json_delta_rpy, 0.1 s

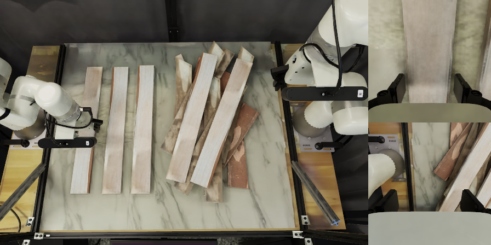R 2 -360 300, 0 0 -100, 0 100 0, 88. L -22 312 15, 0 0 -100, 0 -100 0, 74. Camera -343 -59 954, 34 0 -94, -1 -100 -1

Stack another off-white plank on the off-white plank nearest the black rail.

{"right": {"grip": 0.99}, "left": {"grip": 0.86}}
